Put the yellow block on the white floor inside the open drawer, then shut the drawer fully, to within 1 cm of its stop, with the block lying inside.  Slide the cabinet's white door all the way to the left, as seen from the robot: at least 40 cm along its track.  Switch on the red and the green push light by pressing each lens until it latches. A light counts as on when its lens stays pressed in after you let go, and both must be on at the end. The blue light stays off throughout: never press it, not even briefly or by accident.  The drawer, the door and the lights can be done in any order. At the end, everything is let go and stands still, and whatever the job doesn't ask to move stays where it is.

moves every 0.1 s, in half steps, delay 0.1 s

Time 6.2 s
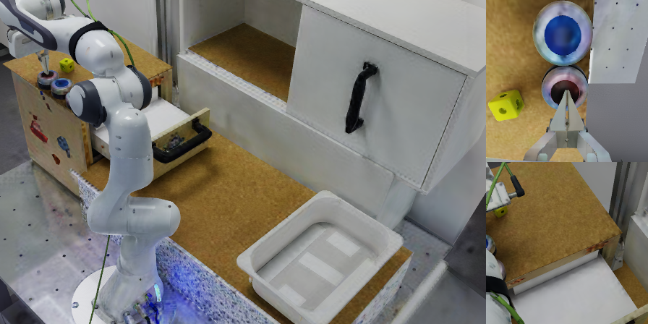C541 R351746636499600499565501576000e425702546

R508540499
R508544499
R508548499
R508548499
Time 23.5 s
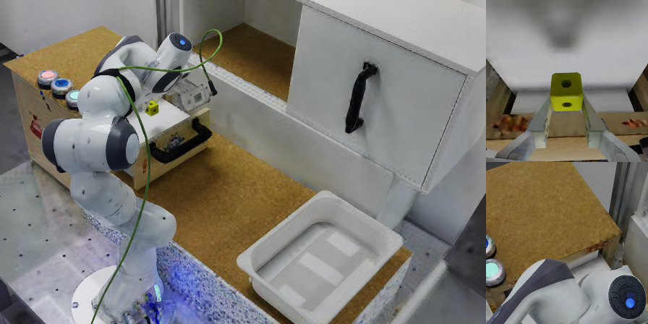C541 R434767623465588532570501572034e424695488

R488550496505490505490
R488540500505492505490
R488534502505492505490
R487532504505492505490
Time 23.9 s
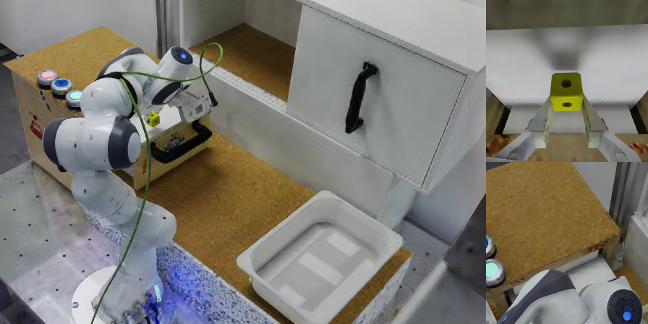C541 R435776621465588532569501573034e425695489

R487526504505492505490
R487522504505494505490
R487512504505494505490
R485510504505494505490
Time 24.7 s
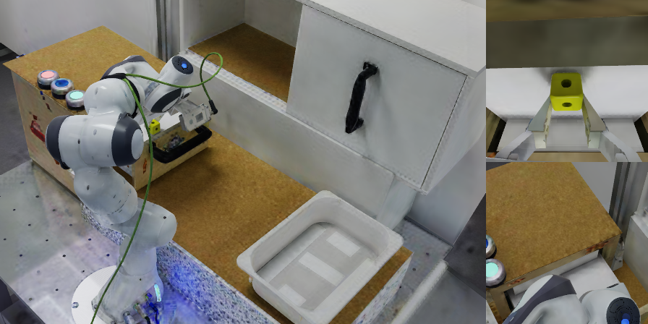C541 R435783621465588532569501573034e426694490

R485512504505492505490
R486514502505492505490
R486514502503494505490
R486514502503494505490
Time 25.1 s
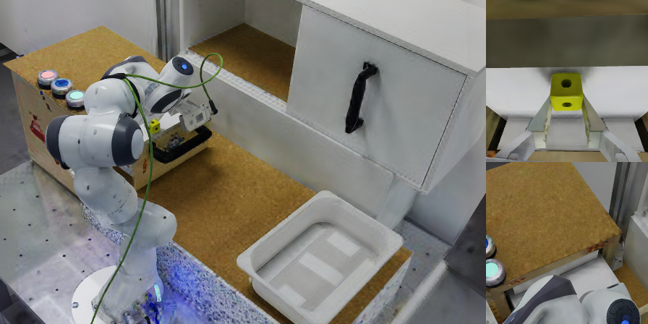C541 R435783622464588533568500573034e426694490

R486514500501494504490
R486514500501494504490
R486514500501494504490
R486512500501494504490
R486504500501494504490
R488494500501494504490
R488494500501494504523
R488494500501494504523
R488494500501494504519
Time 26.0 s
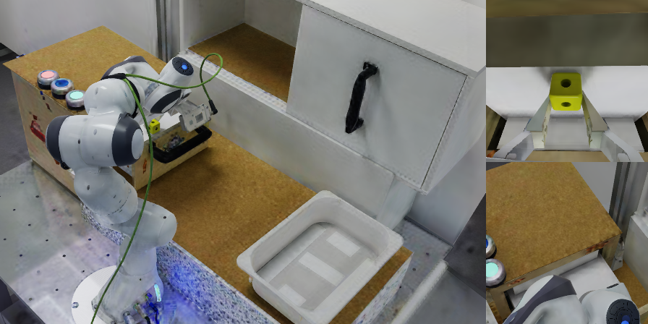C541 R434783622464587533568500573045e426694490

R490492501502494502500
R494490501
R496490499
R498492500
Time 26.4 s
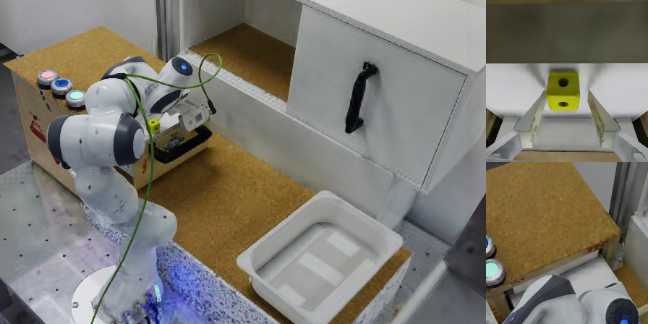C541 R433783622463587532567500574056e427694490

R512460488
R526428475
R537404465498498498500
R546392458493498491500
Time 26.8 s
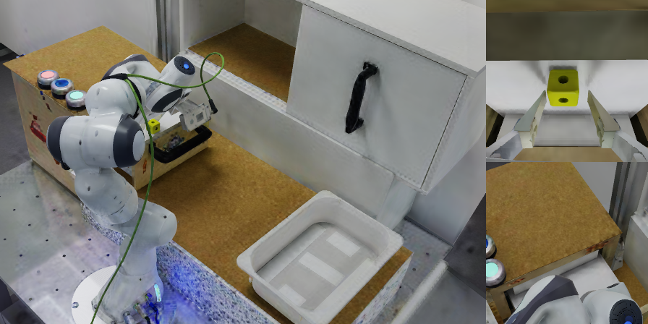C541 R434780621462587532566501575056e427695489

R556402450486500484460
R563414444481502479460
R572438438479504477460
R579456433479504477478
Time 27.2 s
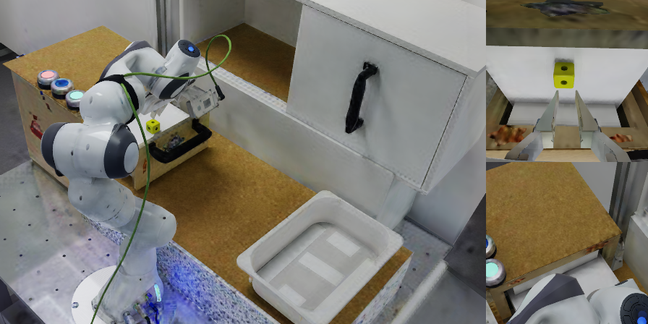C541 R441767615467590528564500576014e424697484

R583474427479506477496
R586484424479506477500
R584490423479506479500
R584490423479506479500
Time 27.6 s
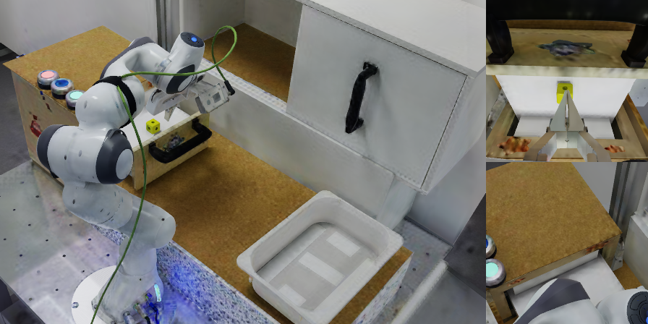C541 R452765605476595520564500576000e422698482

R584490421479504479500
R586490422481504477500
R586490422481502477500
R586492422481502477500
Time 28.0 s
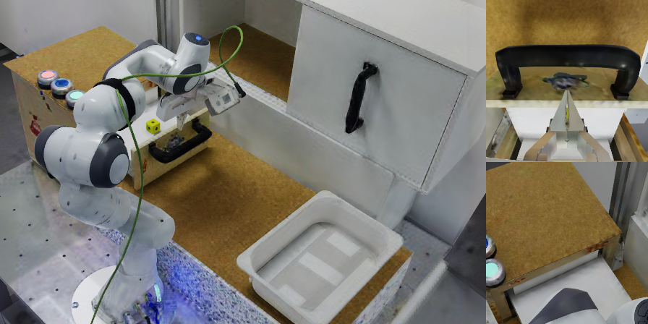C541 R463766596485598512566501575000e420698481

R584494421481502477500
R577514426483502479500
R571532429484500482500
R550560445488500486500
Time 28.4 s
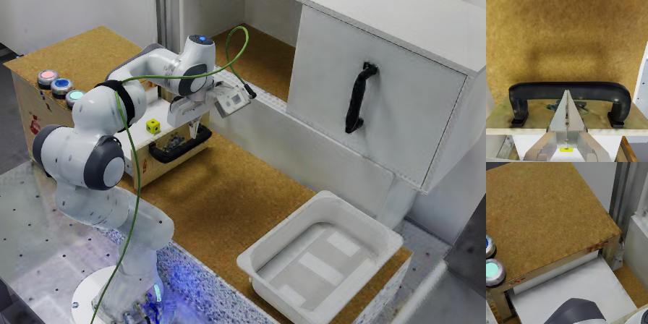C541 R474767587494600504566501575000e418699481

R534578459494500489500
R513578482497502492500
R501572496499502492500
R486548510499500492500
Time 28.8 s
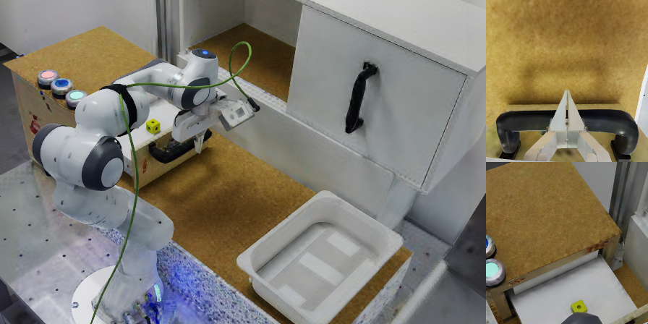C541 R477779582496600500566503575000e418699481

R474526525499500492500
R455508544501502494500
R439498558501504494500
R450496551503506496500
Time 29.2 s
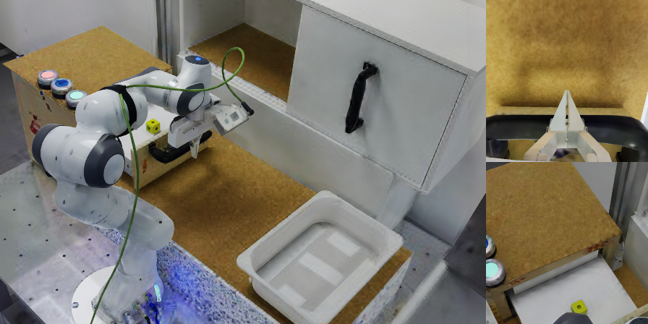C541 R473784585498600499564502577000e418699482

R443492556502506498500
R436490565502506500500
R427488574500506500500
R417488581500506500500
